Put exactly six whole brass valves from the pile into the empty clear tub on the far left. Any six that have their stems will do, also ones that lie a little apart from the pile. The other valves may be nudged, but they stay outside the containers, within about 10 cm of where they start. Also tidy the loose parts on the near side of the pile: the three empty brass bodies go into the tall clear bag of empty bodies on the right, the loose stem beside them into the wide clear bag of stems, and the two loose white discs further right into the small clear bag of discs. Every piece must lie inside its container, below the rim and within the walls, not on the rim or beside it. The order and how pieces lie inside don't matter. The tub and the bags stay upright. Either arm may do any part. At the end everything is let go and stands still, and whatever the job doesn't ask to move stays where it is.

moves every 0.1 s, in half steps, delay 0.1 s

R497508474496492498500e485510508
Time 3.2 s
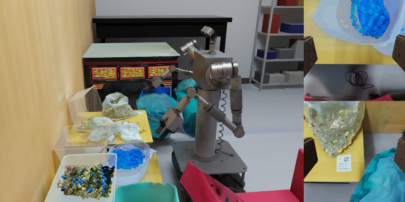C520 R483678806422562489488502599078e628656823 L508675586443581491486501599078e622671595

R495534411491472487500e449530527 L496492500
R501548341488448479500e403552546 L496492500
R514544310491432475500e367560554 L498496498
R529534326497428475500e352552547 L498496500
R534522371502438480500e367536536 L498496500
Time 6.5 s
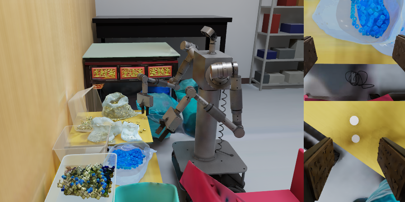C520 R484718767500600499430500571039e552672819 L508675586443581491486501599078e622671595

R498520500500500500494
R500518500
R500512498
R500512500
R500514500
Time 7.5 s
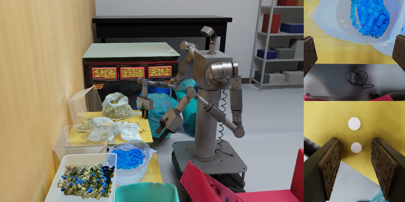C520 R484725766500600499430500571030e554672819 L508675586443581491486501599078e622671595

R500502500500500500471
R500500500500500500471
R500500500500500500490
R500500500500500500494
R498502500500500500494
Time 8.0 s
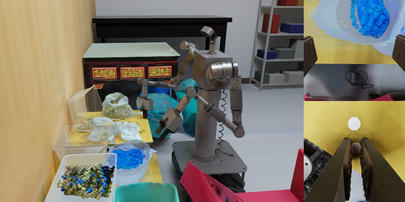C520 R484725766500600499430500571007e554672819 L508675586443581491486501599078e622671595

R498500500500500500494
R500486500
R500476500
R500474500
R500486500
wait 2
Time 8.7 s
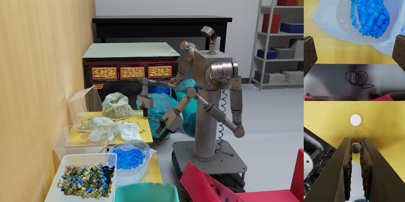C520 R485722767500600500429500571007e553672819 L508675586443581491486501599078e622671595

hold
R493494489500502502494e493500493
R476482459498504502494e473496473
R460464419494508501494e447488446
R448442384492510503494e430480422
R445422357491510505494e418466405
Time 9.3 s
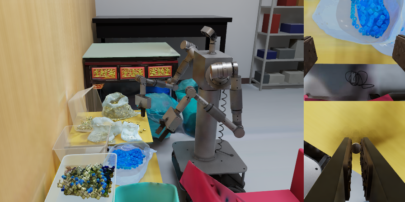C520 R479716755499600497433502574007e545670811 L508675586443581491486501599078e622671595

R451404338491510505494e415452390
R462390329491508505494e420440383
R480384331493506505494e432430382
R495384341495506508494e444424387
R511392358497504508494e460426399
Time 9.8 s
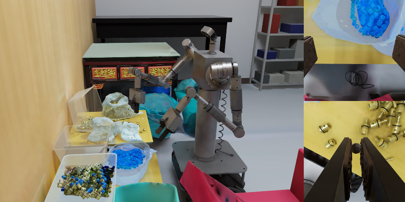C520 R469690712494599490441504580007e525656783 L508675586443581491486501599078e622671595

R516406387499502506494e473432415
R519430418500502504494e485446436
R511456451e492468463
R506484483e498488486
R500496496
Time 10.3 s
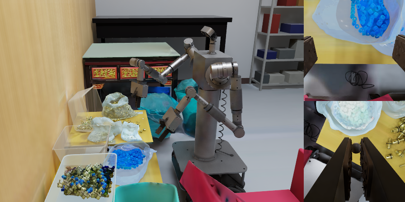C520 R473671689489599489442503582007e520642765 L508675586443581491486501599078e622671595

hold
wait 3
R495516493e504502498
R480556478500502502494e511506493
R470600465e519510490
R468634462502502502494e524512486
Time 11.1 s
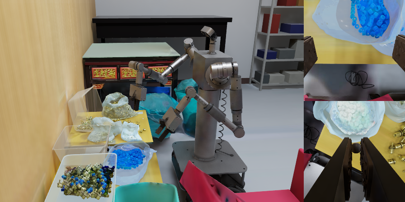C520 R470679686489599489444503583007e521643764 L508675586443581491486501599078e622671595

R475644469e524510486
R486626480502500502494e521510490
R495578489e515508494
R500532498e506504497
R500506500
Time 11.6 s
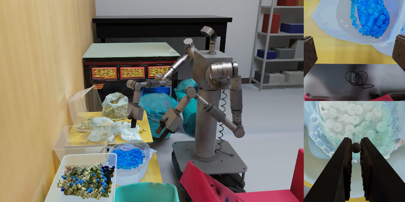C520 R465709681487599491445500583007e526645761 L508675586443581491486501599078e622671595

hold
hold
hold
hold
R502500500500498500522
R500500500500498500522
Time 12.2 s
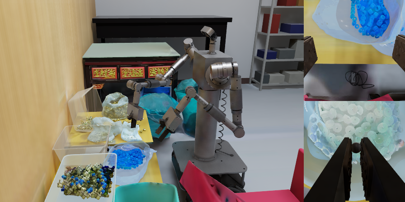C520 R465709681487599491444500583013e526645761 L508675586443581491486501599078e622671595

R500500500500500500510
hold
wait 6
R500482502e498500502
R503438508500498500500e491498507
R512392519498494500500e485496512
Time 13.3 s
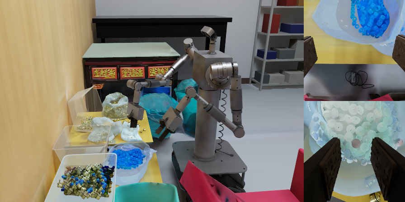C520 R465706681487599491444500583029e526645761 L508675586443581491486501599078e622671595

R519364530498490500500e482496516
R530364539500490500500e480494514
R532388542500492502500e482496514
R521430528500494502500e489498511
R507474511e496498504
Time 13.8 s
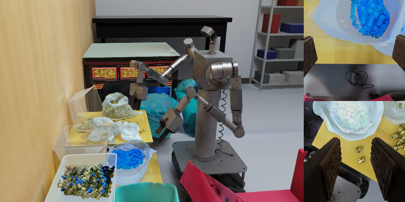C520 R472673689487599489437501578029e522644765 L508675586443581491486501599078e622671595

R502496502
hold
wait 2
R503526508502498498500e510512505
R513592532507494493500e537544516
R532658558511488487500e569572530
